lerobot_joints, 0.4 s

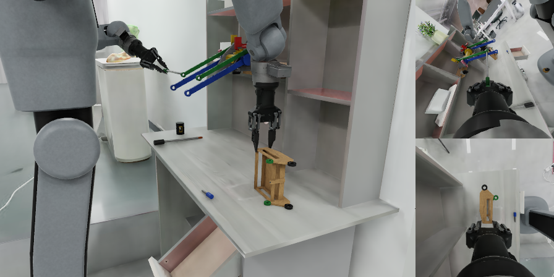R joints 45 76 -121 84 -107 28 34, 512 -156 128, 1 0 -100, -100 8 -1, 41. L joints 114 -34 -82 -108 -19 -31 66, 378 347 316, 50 -71 -48, -70 -1 -72, 15. Camera 25 -881 410, 38 88 -28, 92 -40 0
{"right_j1.pos": 45.3, "right_j2.pos": 75.6, "right_j3.pos": -120.7, "right_j4.pos": 84.4, "right_j5.pos": -106.8, "right_j6.pos": 28.0, "right_j7.pos": 34.3, "right_grip.pos": 41, "left_j1.pos": 113.9, "left_j2.pos": -34.0, "left_j3.pos": -82.3, "left_j4.pos": -108.1, "left_j5.pos": -19.5, "left_j6.pos": -30.6, "left_j7.pos": 66.3, "left_grip.pos": 15}

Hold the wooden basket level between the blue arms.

{"right_j1.pos": 50.1, "right_j2.pos": 75.1, "right_j3.pos": -120.5, "right_j4.pos": 86.5, "right_j5.pos": -106.5, "right_j6.pos": 28.9, "right_j7.pos": 37.1, "right_grip.pos": 0, "left_j1.pos": 113.9, "left_j2.pos": -34.0, "left_j3.pos": -82.3, "left_j4.pos": -108.1, "left_j5.pos": -19.5, "left_j6.pos": -30.6, "left_j7.pos": 66.3, "left_grip.pos": 0}
